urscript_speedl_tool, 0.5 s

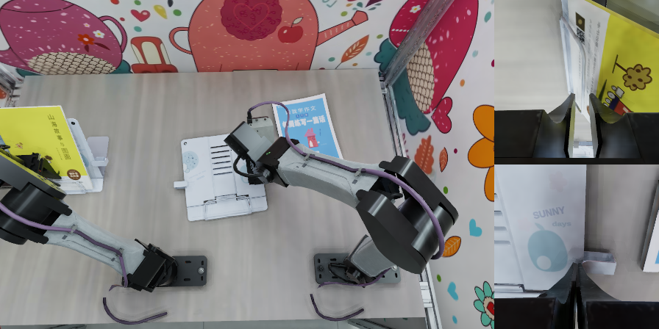R 28 778 261, -7 91 40, 99 2 15, 0. L -498 756 236, 1 100 0, -4 0 100, 15. Camera 810, -1 94 35, 100 1 0

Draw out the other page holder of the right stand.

speedl(in_tool([0.000, -0.002, -0.001, 0.00, 0.00, 0.00]), a=5) # right
rq_move(255) # right
speedl(in_tool([0.000, 0.000, 0.000, 0.00, 0.00, 0.00]), a=5) # left
rq_move(208) # left
